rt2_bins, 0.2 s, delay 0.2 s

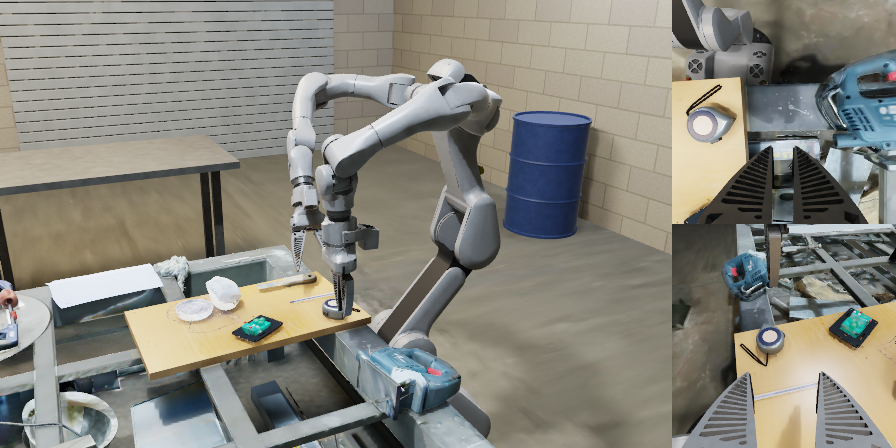R 467 123 101, 10 66 -75, 99 -14 0, 86. L 476 381 95, -5 0 -100, -5 100 0, 25. Camera 984 1676 823, -33 -88 -34, -94 35 0

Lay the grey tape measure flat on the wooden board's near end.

1 128 128 128 128 128 128 68 128 128 128 128 128 128 199
